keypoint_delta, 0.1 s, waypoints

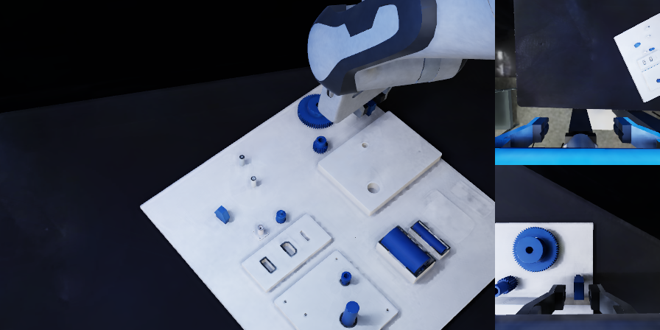R 184 715 593, 0 100 -1, 76 1 65, 28. L -269 443 133, 1 100 -4, 97 0 23, 78. Camera 750, 0 83 56, 100 0 0

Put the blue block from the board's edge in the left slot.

R499504501497501501504500507
